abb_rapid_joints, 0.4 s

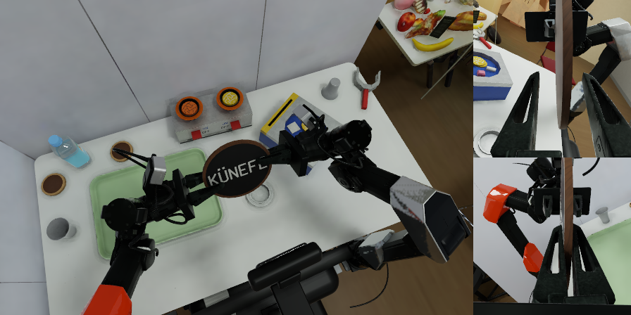R joints 22 92 -57 -53 63 45, 274 -68 340, 9 99 13, 87 -1 -50, 5. L joints -26 92 -57 -52 -62 -40, 268 44 324, 3 -99 10, -87 2 49, 36. Camera 91 58 903, 34 -13 -93, -35 -94 0
T_ROB_R: MoveAbsJ [21.7,91.9,-56.7,-53.4,63.1,44.8], vmax, fine, tool0;
T_ROB_R: g_MoveTo 5.4;
T_ROB_L: MoveAbsJ [-26.0,92.2,-57.1,-51.6,-62.1,-40.4], vmax, fine, tool0;
T_ROB_L: g_MoveTo 36.3;

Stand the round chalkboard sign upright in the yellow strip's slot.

T_ROB_R: MoveAbsJ [21.7,91.9,-56.7,-53.2,63.1,44.6], vmax, fine, tool0;
T_ROB_R: g_MoveTo 0.0;
T_ROB_L: MoveAbsJ [-25.9,92.0,-57.6,-49.9,-62.2,-39.7], vmax, fine, tool0;
T_ROB_L: g_MoveTo 0.0;
